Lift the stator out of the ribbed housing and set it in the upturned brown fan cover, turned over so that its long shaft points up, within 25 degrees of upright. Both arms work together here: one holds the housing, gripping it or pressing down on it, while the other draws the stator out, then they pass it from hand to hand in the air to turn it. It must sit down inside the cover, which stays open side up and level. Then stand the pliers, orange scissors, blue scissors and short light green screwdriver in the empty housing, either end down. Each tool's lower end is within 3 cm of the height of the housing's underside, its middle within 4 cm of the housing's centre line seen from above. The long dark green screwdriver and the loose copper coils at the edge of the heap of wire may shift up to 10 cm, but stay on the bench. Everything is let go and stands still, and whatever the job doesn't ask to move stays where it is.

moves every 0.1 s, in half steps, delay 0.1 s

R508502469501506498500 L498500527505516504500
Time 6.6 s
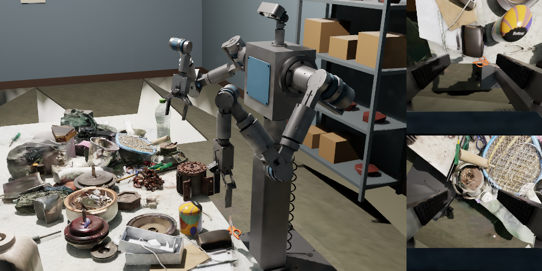C520 R464677789481598488415490552092e486651841 L519687596499600502465498594092e568656595

R520504437500512494500 L499502555512532507500
R528504402499516491489e461494404 L496500584517548513488
R534504380500520489489e463490388 L495500603517558517488e521512495
R535504374502520490485 L497502610520560514484e521508489
R535504372502520490493 L500502607523560513492
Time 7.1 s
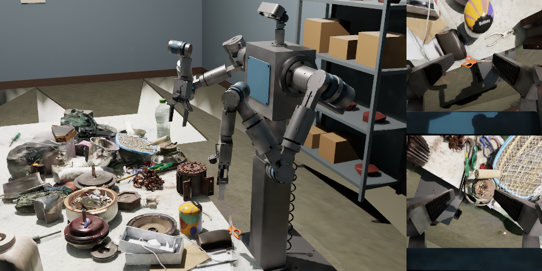C520 R469678771485598490423494564082e480651824 L517686612492599514497486599081e570659596

R537504373502520490488 L498500608522560515487
R538504376502520490492 L496500607522560517491
R538506376502522490488e513482392 L496502607521556519487e506512513
R537506373502522490493e519478394 L498502606521554519492e510514514
R537504373503520493488 L498506606519552522494
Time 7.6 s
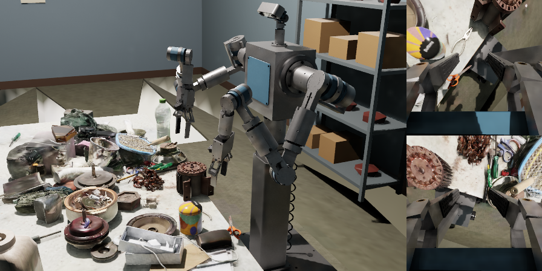C520 R478679735492600495441499581062e481647789 L516686642492592538558473577060e571662600

R538504376503522493492 L497510610519550524500
R540506376504522491488 L496516607516544525500
R541504374504522491493 L495522605514540526500
R536516394503518493491 L493534576507522520500
R531526413503516493495 L490544550502506511500
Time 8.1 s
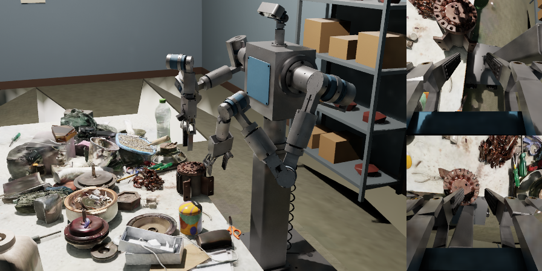C520 R485681703497600499460500592044e489640765 L515690669493584554589481541057e574668607

R520534454502508494500e539506465 L491538531499500508500
R511536487e530524490 L494530521
R510526502 L496518511e511512517
R510508502 L500506504e505508515
R509502499
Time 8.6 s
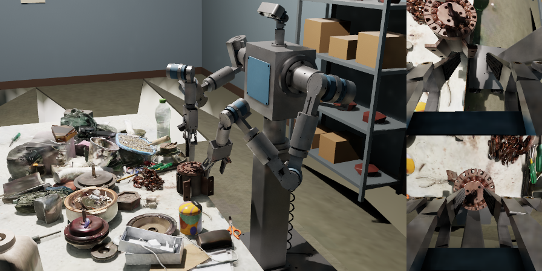C520 R488688695499600500465500594041e496640758 L513697676489584554591486540057e579672611

R507502498
R508502501
R508502501
R504500500
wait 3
R507510503 L499510508
R513518505 L498520516499500504500
R511526506502500501487 L494530521498498506493
R507530505502500501487 L493534525500498506493
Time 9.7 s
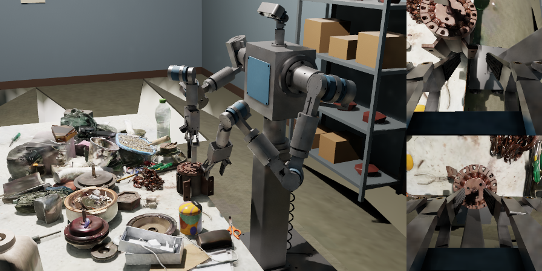C520 R490690695500600500464500593038e497642759 L512700677488584553590487541055e580673613

R504524501500500500488 L493532523499498508494
R500518500 L492530521497496507500
R500512500 L494524515498496506500
R500508500e511508498 L496518511500498504500
R500504500500500500476e512506496 L498508506501500503460
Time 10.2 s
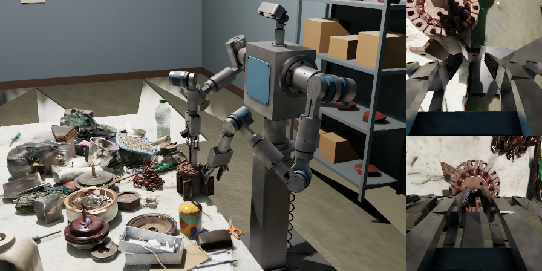C520 R490695696500600500465499594024e498645760 L510708683482583552590493543049e586677616

R500500500500502500476 L501502503500500500460
R500500500500500500488 L500500500500500500464
R500500500500500500491 L500500500500500500469
R500500500500500500491 L502500501500500500469
R500500500500500500491 L500500500500500500469
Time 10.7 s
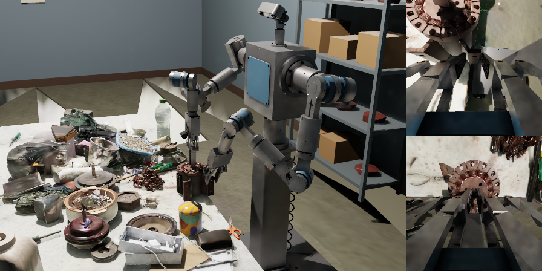C520 R490696696499600501465499594010e499646760 L510708683481583552590494543032e587677616

R500490500
R500480500
R500468500
R500460500496500499491
R497452501485500494491
R496446505476500491491
R493444508464500487491
